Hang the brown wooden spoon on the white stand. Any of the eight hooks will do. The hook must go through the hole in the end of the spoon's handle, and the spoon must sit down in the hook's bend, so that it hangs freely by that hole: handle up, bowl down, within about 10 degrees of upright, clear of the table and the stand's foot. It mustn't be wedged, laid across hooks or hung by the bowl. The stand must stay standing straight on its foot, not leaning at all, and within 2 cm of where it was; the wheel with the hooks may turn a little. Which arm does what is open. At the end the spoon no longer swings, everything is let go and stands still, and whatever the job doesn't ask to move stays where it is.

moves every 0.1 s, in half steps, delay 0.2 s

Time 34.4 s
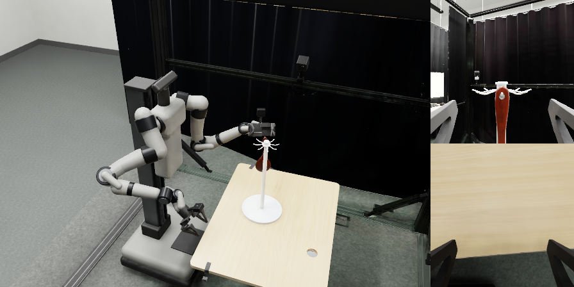C535 R487838562570565469459501409089e375782593 L560749639499450413400500501088e478806697

hold
hold
hold
hold
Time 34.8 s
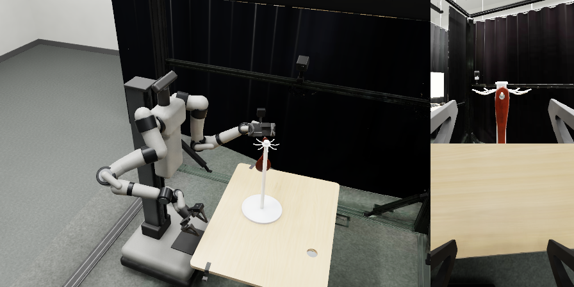C535 R487838562570565469459501409089e375782593 L560749639499450413400500501088e478806697

done
